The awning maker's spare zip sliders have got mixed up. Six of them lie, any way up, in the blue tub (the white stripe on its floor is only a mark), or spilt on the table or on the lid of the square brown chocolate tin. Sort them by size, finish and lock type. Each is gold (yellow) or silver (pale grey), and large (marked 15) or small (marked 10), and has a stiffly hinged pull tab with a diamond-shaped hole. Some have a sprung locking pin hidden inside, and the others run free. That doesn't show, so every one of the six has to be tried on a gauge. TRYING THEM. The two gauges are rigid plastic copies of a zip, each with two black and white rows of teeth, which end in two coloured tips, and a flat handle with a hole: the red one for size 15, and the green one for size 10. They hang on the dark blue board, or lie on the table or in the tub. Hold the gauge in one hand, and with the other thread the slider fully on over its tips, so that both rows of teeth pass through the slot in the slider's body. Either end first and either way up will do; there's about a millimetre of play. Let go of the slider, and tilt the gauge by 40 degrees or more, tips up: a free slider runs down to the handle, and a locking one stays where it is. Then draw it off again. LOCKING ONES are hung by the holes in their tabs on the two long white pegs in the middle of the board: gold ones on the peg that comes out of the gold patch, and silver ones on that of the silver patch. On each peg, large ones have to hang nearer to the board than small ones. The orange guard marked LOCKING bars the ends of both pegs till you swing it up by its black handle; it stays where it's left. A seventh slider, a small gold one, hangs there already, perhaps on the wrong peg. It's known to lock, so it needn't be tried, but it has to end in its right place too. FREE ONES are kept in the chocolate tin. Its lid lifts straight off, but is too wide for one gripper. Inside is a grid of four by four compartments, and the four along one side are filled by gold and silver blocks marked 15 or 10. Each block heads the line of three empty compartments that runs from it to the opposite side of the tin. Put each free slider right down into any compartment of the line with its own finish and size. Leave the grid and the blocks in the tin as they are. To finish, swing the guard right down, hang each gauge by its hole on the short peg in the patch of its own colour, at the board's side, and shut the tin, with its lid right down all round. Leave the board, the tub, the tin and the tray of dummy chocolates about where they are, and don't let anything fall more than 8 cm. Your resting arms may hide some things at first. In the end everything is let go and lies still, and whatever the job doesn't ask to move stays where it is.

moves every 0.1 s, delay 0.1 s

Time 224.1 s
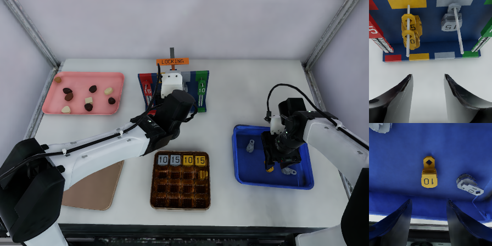C560 R575672310499600509600500509041 L493648354498545589600500503040

R499512507 L527503499500496500500
R499514507 L526503501500496501500
R499516506 L531501506501496500500
R499515504 L524502504500496501500
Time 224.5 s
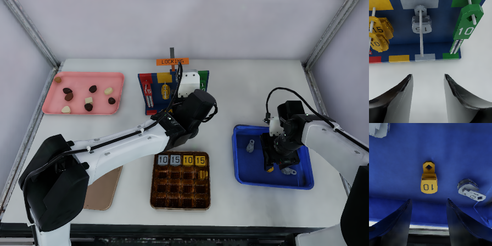C560 R575675310499599510600500509041 L504648356498545589600498503040

R499513505 L517504505499497502500
R499511505 L512504506499497502500
R499510505 L509502510500497501500
R499510504 L507504508500497501500
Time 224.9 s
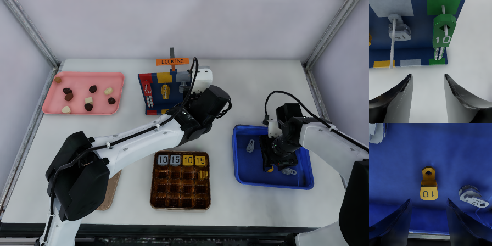C560 R575678310499599510600500509041 L512649359498545589600498503040

R499509504 L504504506500497502500
R499509503 L504503504500497501500
R499508503 L503501504500497501500
R499508503 L503501504500497501500
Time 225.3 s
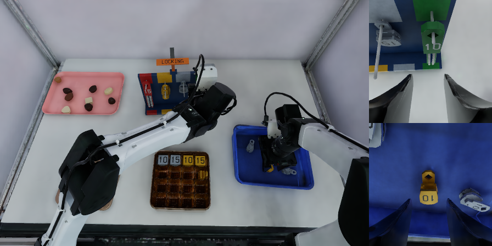C560 R575679311499599511600500509041 L515650362498545589600498503040

R499508503 L503501504500497501500
R499508502 L502502503
R499507502 L499503501500497501500
R499506502 L497503499
